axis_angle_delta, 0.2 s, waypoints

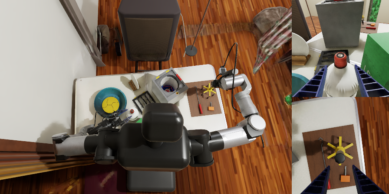R 435 -464 233, 37 -2 -93, 0 -100 2, 45. L 233 168 162, 57 -79 -21, -82 -58 -3, 55. Camera -45 28 1403, 31 1 -95, 2 -100 -1

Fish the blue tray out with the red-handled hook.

right position: 0.0 0.0 0.0; gripper: 4.6
left position: -0.5 0.5 0.2; rotation: 0.38 0.66 -0.65 0.1; gripper: 5.5
